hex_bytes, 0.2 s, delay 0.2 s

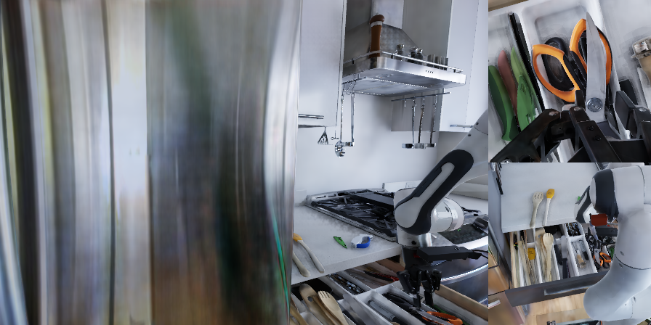R 561 490 679, 6 97 -25, -99 2 -14, 37. Camera 427, 0 10 99, 100 -2 0

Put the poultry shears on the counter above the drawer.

7F780683C80080080097B
